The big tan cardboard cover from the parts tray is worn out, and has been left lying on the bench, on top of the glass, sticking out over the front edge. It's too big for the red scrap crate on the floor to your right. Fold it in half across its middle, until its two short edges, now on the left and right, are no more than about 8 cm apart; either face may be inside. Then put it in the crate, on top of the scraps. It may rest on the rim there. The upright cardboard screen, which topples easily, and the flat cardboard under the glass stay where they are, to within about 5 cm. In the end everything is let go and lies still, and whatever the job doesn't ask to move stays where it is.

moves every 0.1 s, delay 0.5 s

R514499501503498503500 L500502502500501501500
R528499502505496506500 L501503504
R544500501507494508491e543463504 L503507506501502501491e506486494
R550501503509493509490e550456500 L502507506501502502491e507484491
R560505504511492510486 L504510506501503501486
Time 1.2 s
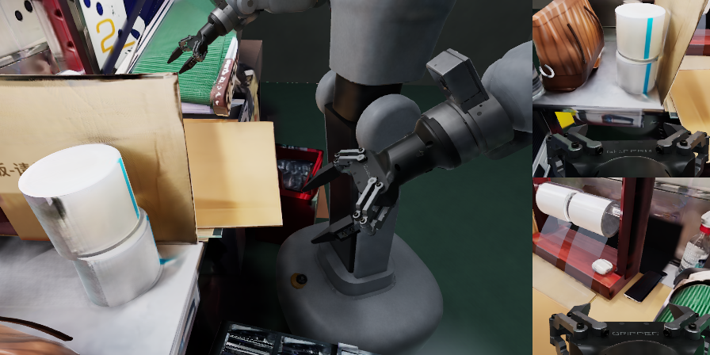C535 R427571487429556459448497585102e562526561 L509574332420560499499500600102e651523372

R564505506512491512491 L503509508501503502490
R568510508513490513487 L503510509501503502485
R567513511514490514490 L504511511501504502490
R564519513514491513486 L505513511501504503483
R559522515514491513490 L505514511502504503488
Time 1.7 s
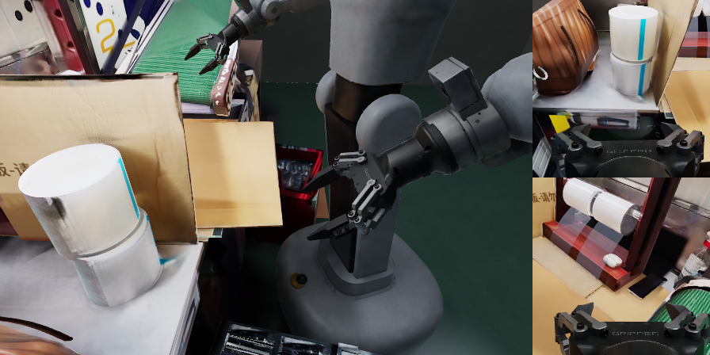C535 R444569488424550458442477578093e579513560 L509575334418557502502499600094e653519371

R553524516513491513490 L505515512502504503480e502495497
R550527517514491513494e525500468 L505515513501505504486e502495496
R544530517514492514500e518510475 L506517515501505504478
R538531517513492515500 L506518515502505504484
R532533515514491515500 L506518516502506504475
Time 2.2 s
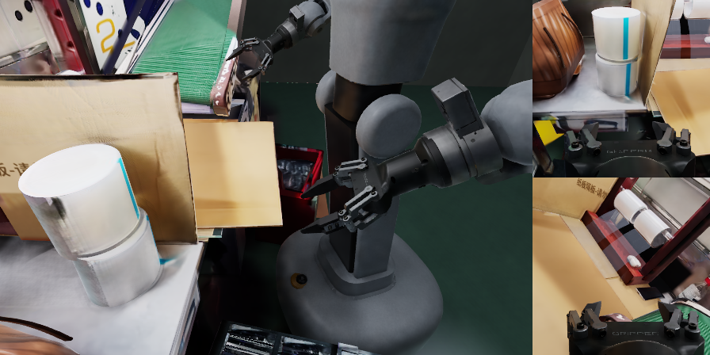C535 R476572491420538453440441554074e605491547 L510579340415552509510498599072e653518371

R527535515514491515500e493522506 L505518516502506504482
R520535513513491514500e481520523 L505519518502507505473
R519538509513490513500 L505520518502507505481
R512534507511492512500 L506520517502506505479
R506531506510493510500e481525514 L506519517502506505488
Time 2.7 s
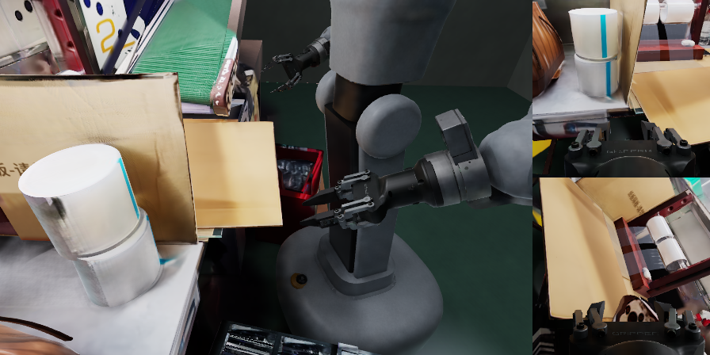C535 R499585497421527446454414523067e615493535 L512586348412544519520497598041e653517371

R502525505508494509500e482520514 L505519516502506504500
R502522502507495507500 L505518515501506504500
R501514502504498503500 L504516514501506504500
R500504501 L504516514501505504500
L504514513501505504500
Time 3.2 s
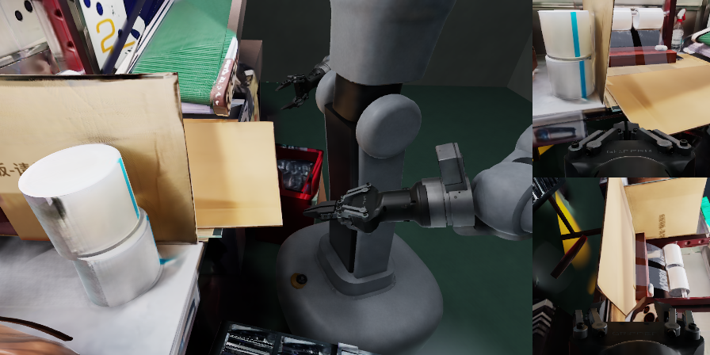C535 R508599501424520439475403498067e610505538 L514594357411535530531497595005e651521370

L504514512501505503500
L503513510501504503500
L503511510501504503500
L503511509501504502500
L503510508501503502500
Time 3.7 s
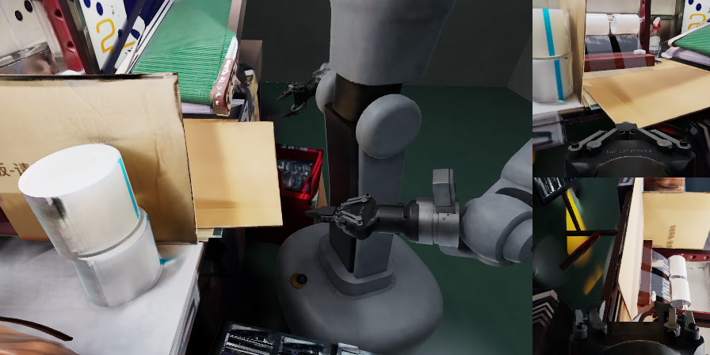C535 R509607502426519436486402487067e605512541 L516602366413526541542498591000e648528368

L502508507501503502500e494510506
L502508507501503502500e494511508
L500506504
L501506504500501501500
L501503504
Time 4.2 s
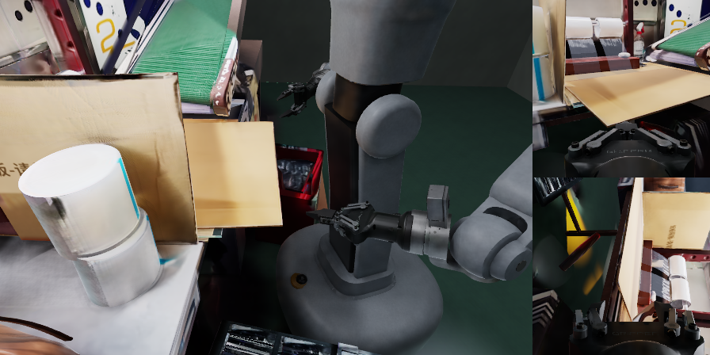C535 R509607502426519436486402487067e605512541 L518607371415521548549499587000e645532367

L500502501
hold
hold
hold
R496504492498500502493 L496507502501501502500
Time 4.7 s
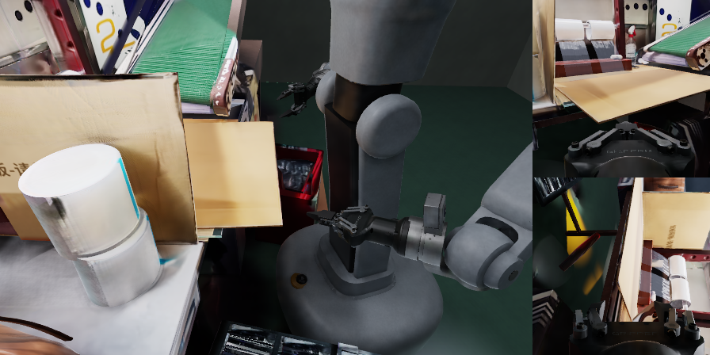C535 R508607502426519436486402487067e605512541 L519610375416517552553500585000e642536369

R492508483497499503493 L492513504502503503500
R487511475496499505486 L488517506503503504500
R485511473495500506489 L485519507504504504500e473528501
R482512471493500507482 L480518511505504505500e468531503
R481511471493500507487 L475514514505504506500
R481509474496500505483 L476511517504504505500
R482507477498500503489e488519495 L476507516503503504500
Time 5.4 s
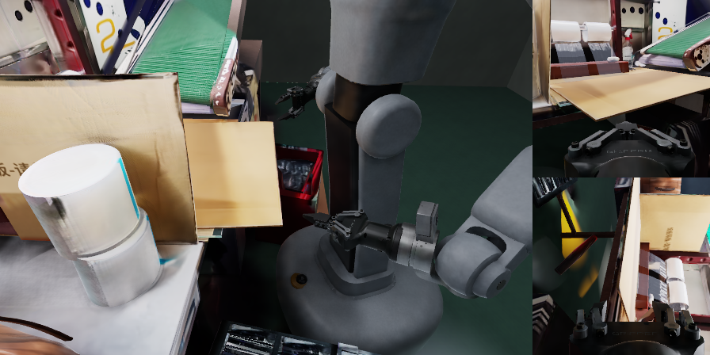C535 R506609497426515434489401490059e603517540 L516613376417513555555500583000e637542368

R484504482499500501487e491512498 L479503515
R486502485499500500492 L481500514
R492500492499500500471 L485497511
R497499496499500500474 L486494510
R500500499500500500485 L492496505
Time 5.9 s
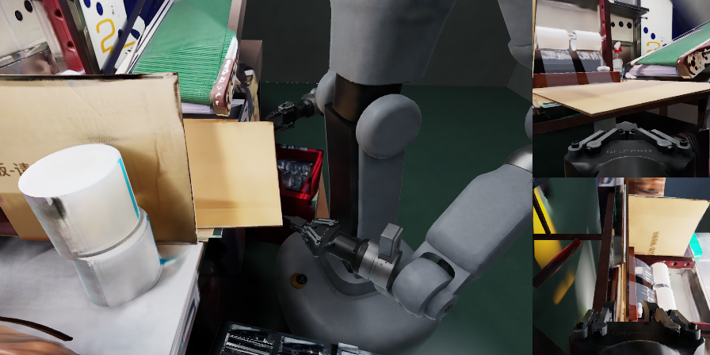C535 R498613485426501433499400499037e597532534 L506619383421502561561500579000e623554367

L496497502
L499499499
hold
hold
hold
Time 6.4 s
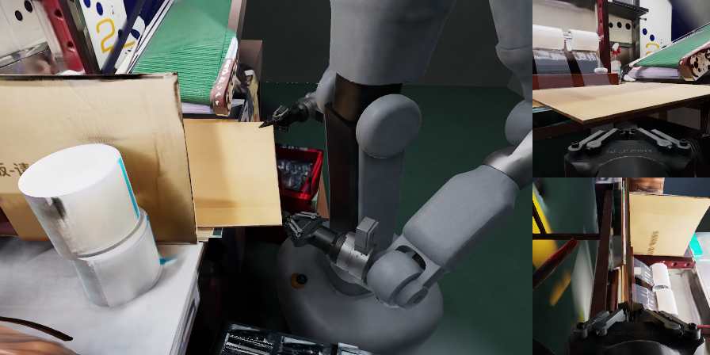C535 R493614479426499433500400501004e595536533 L497619390422500562562500578000e618558370

hold
hold
hold
hold
hold
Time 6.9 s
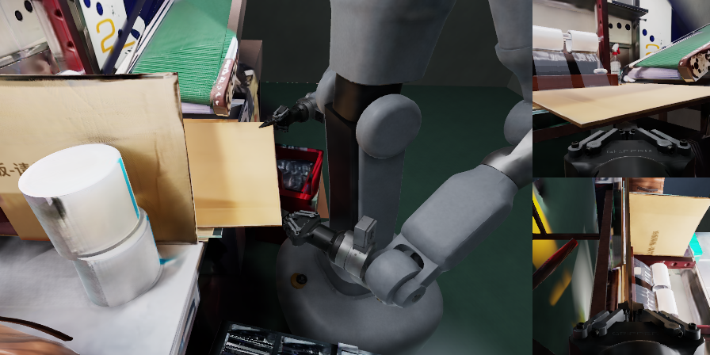C535 R493614479425499433500400501004e595536533 L497619390422499562562500578000e618558370

hold
L500490500
L500481499500502500500
L501472501500504500500
L500467502499505500500
L499460508498507499500
L498456512496508498500
R499499498 L496451519494508497500
R499500496 L495448524494509497500
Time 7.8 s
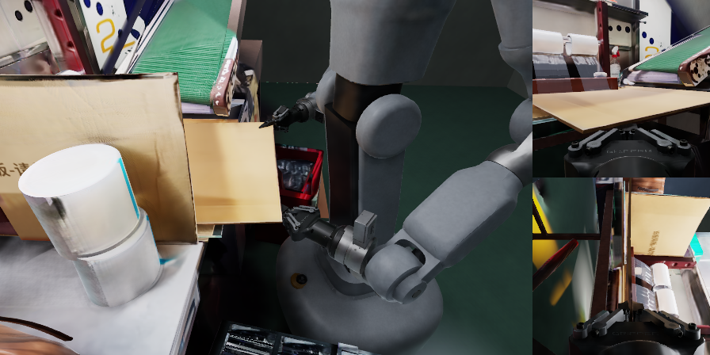C535 R493615479426500433500400500004e595536533 L497614390423500563563499577000e620556369

R499500491500502500496 L492447530494510497500
R499501487 L490451534493511496500
R499500481500502500496 L490457542493512497500
R498500478500502500496 L488462547492513497500
R499500474499502499496e501502497 L490477552492514496500
